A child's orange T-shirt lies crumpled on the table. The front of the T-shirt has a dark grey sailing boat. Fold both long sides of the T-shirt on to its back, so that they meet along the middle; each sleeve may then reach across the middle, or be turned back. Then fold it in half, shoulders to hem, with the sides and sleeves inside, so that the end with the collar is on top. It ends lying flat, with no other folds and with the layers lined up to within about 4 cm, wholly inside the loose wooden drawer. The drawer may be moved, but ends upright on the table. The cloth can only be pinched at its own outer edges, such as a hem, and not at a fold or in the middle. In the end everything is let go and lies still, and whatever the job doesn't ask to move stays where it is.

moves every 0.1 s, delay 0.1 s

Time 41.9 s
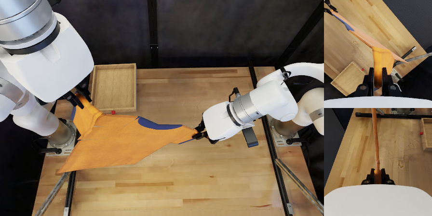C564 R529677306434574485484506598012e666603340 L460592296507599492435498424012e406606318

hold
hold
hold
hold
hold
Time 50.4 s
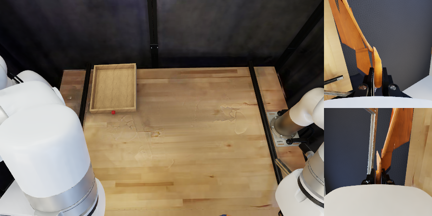C564 R568637235491587452492548587012e654601335 L467616229498587451493451413012e391601319

R504496490499499498490 L502508492500498500490
R503497489498500498490 L502508490499497500490
R504497487498500497490 L501510489499498501490
R504497488498499497490 L502510490499498500490
R504496487498499497490 L502510489499497500490
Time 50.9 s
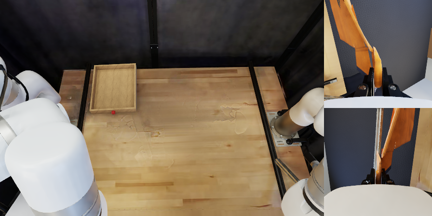C564 R570635230495586450494550586012e651601334 L469619224499586449497449414012e390601318

R505497488498499497490 L501510490499497501490
R505497487 L502509490499498501490
R503497489499500498490 L502509491499498500490
R503500497 L501510499
R501503506501500499490 L500511507501499500490
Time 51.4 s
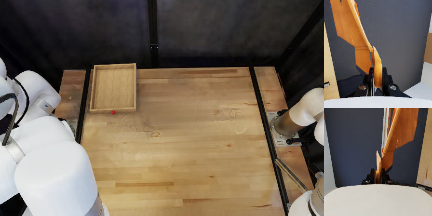C564 R573634224500585447495553585012e648601332 L470625219501585447502447416012e390601318

R500505510502500499490 L501510511502498501490
R500505510502500499490 L501511511502498501490
R500504508 L501507508
R499504509501500499490 L500505510502499500490
R498505512502500499490 L500505513
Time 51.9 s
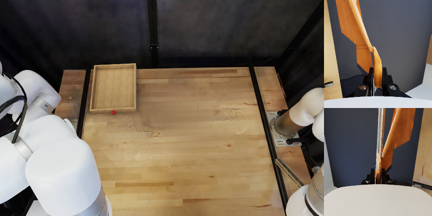C564 R574636227502586449496551586012e649601333 L470630223501586449504449414012e387601320

R497506514502500500490 L500505514502500500490
R498506514502500501490 L501506515503500500490
R499506515503501500490 L501505514
R499506515 L500505514502499500490
R498505511501500500490 L500505511
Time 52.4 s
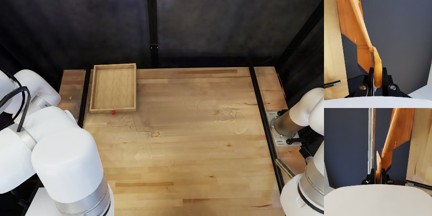C564 R573639234502588453496547588012e652601334 L470632230502588452504452412012e385601321

R498506511502500500490 L500505510502500500490
R499507512502500500490 L500507513
R499508513502501500490 L500507513502500500490
R499509513503501500490 L500508514503499500490
R499509513 L500508513
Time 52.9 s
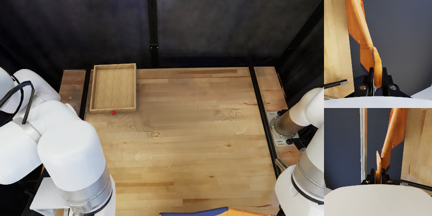C564 R573642240502590456496544590012e654601336 L470636235501590456504456410012e382600323

R498508513502500500490 L500507513502500500490
R498506510 L500506510
R499507509501500500490 L500506509
R499509511502500501490 L500508511502500500490
R499510512 L500510513
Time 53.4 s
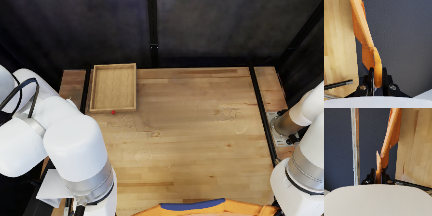C564 R573646245502591459495541591012e656601337 L469640241501591458504458409012e380600324

R499509512502500500490 L500509512
R499510513 L500509513502499500490
R499510512501501500490 L500509512
R499508509 L499507509
R499508509 L500508509
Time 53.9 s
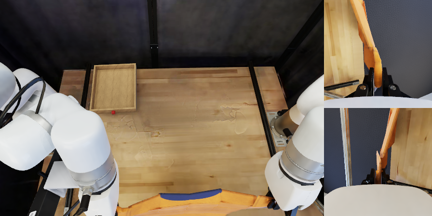C564 R573651251501592461496539592012e659601338 L469645246501592461504461408012e377600326

R499510510501500500490 L500509510501500500490
R499511511 L500510512
R499511510 L500510511
R499511511 L500511511
R499511511 L499511511
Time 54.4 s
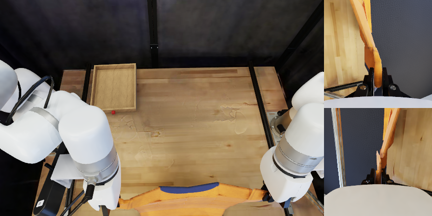C564 R572656255501592462495538592012e661602339 L469649251501592462504462408012e375600327

R499509509 L500508509
R499509508 L500508509
R499510509 L500509510
R499511510 L499511511
R499511510 L499511511
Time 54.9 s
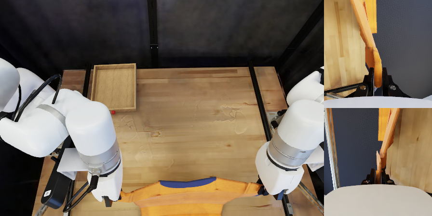C564 R572661260501592462495538592012e663602341 L469654256501592462504462408012e372601328

R499511510 L500511511
R499512510 L500511511
R500509508 L500509509
R500509509 L499508509
R499509509 L500509510
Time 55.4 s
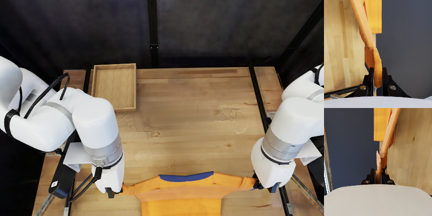C564 R572665264501592462496538592012e665602341 L469659260501593462504462408012e370601329

R499511510 L500510511
R499511510 L500511511
R499511511 L499510511
R500511510 L499511511499500500490
R500509508 L500508508
